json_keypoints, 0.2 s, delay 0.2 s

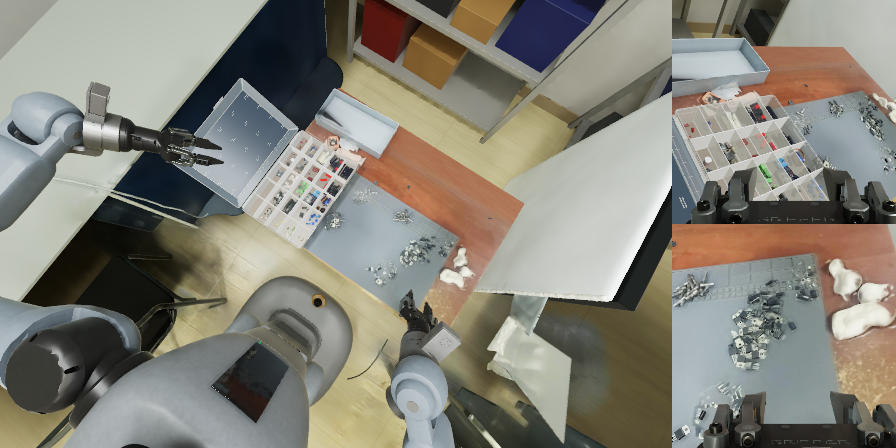R 368 -229 114, 51 5 -86, -6 -99 -8, 51. L 362 390 254, 48 -67 -57, -52 -74 43, 54. Camera 297 -17 896, 14 11 -98, 58 -82 -1
{"right": {"points": [306.9, -234.2, 217.3, 369.7, -193.6, 117.0, 365.8, -264.0, 111.0]}, "left": {"points": [303.7, 470.4, 322.0, 342.7, 363.1, 269.7, 381.0, 417.9, 238.1]}}

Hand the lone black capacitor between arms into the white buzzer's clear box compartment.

{"right": {"points": [331.4, -191.4, 213.6, 380.6, -165.3, 104.6, 372.1, -213.0, 100.2]}, "left": {"points": [333.9, 418.1, 304.4, 369.3, 311.7, 254.7, 395.6, 345.6, 227.1]}}
